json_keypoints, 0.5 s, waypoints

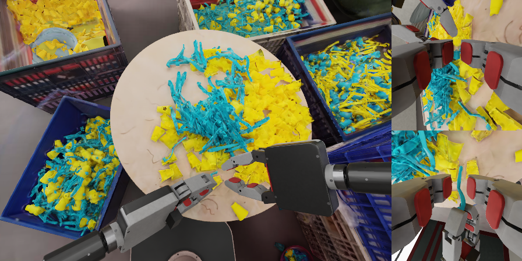R 415 -140 97, 10 53 -84, -97 -14 -20, 32. L 391 -82 109, 31 -81 -50, -49 31 -81, 16. Camera 393 9 668, 27 -10 -96, -7 -99 9
{"right": {"points": [403.0, -204.3, 198.3, 440.1, -136.8, 102.7, 389.7, -144.1, 92.1]}, "left": {"points": [353.7, 14.7, 168.9, 382.4, -76.6, 94.4, 400.0, -88.0, 123.8]}}

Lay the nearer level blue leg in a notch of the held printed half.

{"right": {"points": [407.3, -195.7, 191.8, 439.3, -131.3, 92.3, 388.2, -137.9, 85.1]}, "left": {"points": [348.6, 23.2, 149.7, 385.9, -79.2, 96.5, 413.8, -74.2, 118.4]}}
